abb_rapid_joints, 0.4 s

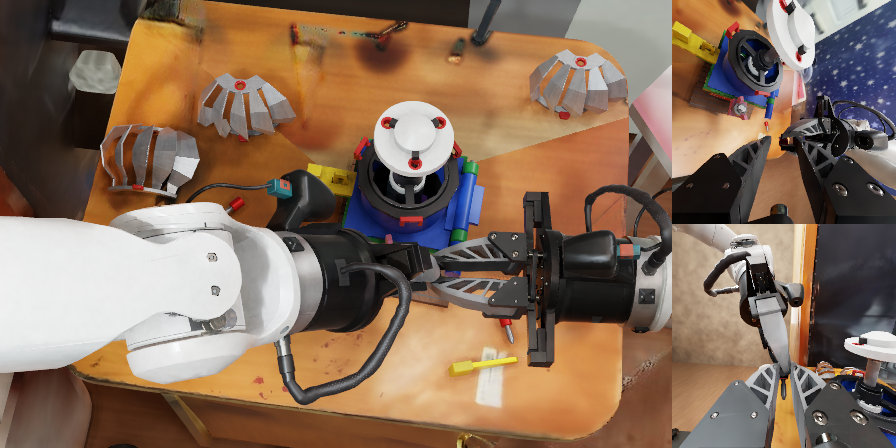R joints -44 -44 -6 -65 72 -49 57, 358 -68 184, 7 100 0, 100 -7 2, 10. L joints 11 -49 28 -111 -144 -4 16, 355 -55 189, 28 -69 -67, -5 -71 70, 28. Camera 95 19 924, 39 -1 -92, -2 -100 0
T_ROB_R: MoveAbsJ [-43.6,-43.7,-6.1,-64.7,72.4,-48.9,57.4], vmax, fine, tool0;
T_ROB_R: g_MoveTo 10.4;
T_ROB_L: MoveAbsJ [10.6,-48.7,27.7,-111.2,-143.7,-4.3,16.3], vmax, fine, tool0;
T_ROB_L: g_MoveTo 28.2;

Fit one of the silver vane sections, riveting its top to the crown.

T_ROB_R: g_MoveTo 0.0;
T_ROB_L: MoveAbsJ [10.8,-48.9,27.5,-111.0,-144.1,-4.7,16.2], vmax, fine, tool0;
T_ROB_L: g_MoveTo 21.5;
